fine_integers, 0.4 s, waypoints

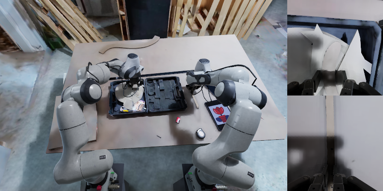R 666 -366 13, 0 0 -100, 15 -99 0, 13. L 668 121 60, -1 0 -100, 19 -98 -1, 45. Camera -127 21 1122, 56 2 -83, 1 -100 -2
66625,-36607,1305,31302,2435,-7,1333,66773,12119,6045,-31228,-2948,174,4472

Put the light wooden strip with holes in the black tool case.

66339,-36615,1432,31323,2428,-115,31,66780,12118,6045,-31225,-2938,200,4545
